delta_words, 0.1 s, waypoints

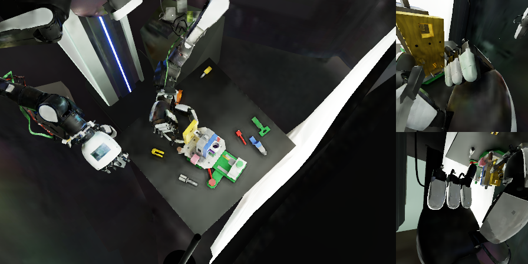R -248 1067 257, 55 72 43, -54 -8 84, 54, tips 35 114 71, 39 35 78, 22 74 5, 36 74 -9, 47 74 -25. L -33 1133 325, 77 26 -58, -60 1 -80, 58, tips 43 -114 77, 41 -29 81, 28 -73 16, 41 -70 3, 56 -67 -11. Camera 1244, 0 96 27, 100 0 0

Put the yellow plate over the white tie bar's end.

R right 0 tipaway 0 open 6t500499500i500500500 L right 3 tipaway 0 close 44
